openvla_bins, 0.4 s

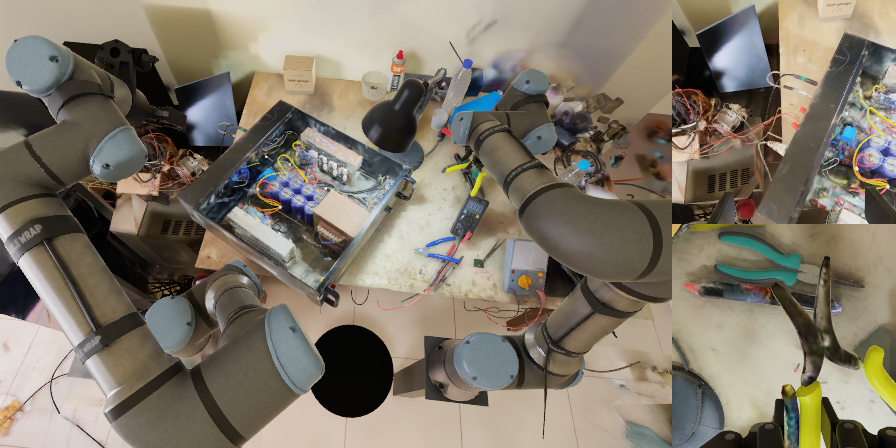R 406 -191 1088, -16 44 88, 36 86 -37, 27. L -376 -216 762, 2 -4 100, 99 12 -2, 88. Camera 1011, 2 -47 -88

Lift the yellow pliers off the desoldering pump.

84 168 138 134 124 106 0 128 128 128 128 128 128 255
